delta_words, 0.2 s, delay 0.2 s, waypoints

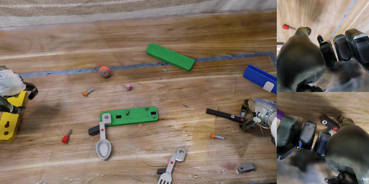R 338 871 494, -23 97 10, -40 0 -92, 25, tips -9 -142 244, -9 -175 244, 5 -144 145, 30 -140 147, 46 -147 132. L -323 741 480, 6 98 16, 44 -17 88, 25, tips -45 147 233, -44 181 231, -22 150 141, 1 149 140, 15 160 128. Camera 881, 0 82 57, 100 0 0

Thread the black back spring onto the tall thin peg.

R left 2 down 2 tipaway 0 close 25t503493497i502508497l500500500 L right 0 tipaway 0 open 2t500501500i500499500
